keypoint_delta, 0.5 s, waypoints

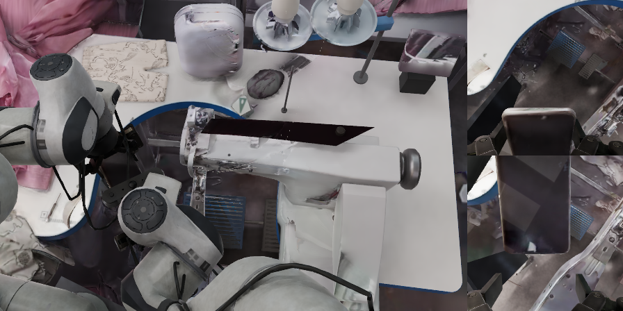R -173 1072 248, -11 98 15, 88 2 48, 87. L -254 1047 388, 12 99 -11, 87 -5 48, 77. Camera 1200, 0 93 37, 100 0 0

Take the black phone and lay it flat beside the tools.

R697443433503504527536500456 L438567628433498405490487509
